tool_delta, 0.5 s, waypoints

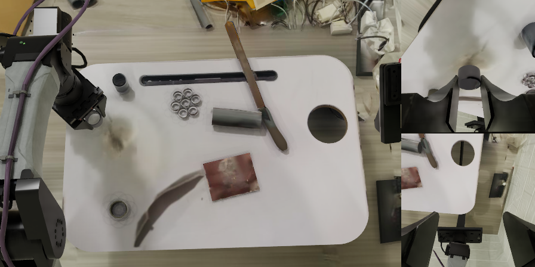R 296 629 191, -6 88 46, 99 0 13, 87. L -208 862 259, 0 100 2, 68 -2 73, 28. Camera 930, 0 97 26, 100 0 0

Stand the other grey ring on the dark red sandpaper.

R500500500 L304580500503498554488
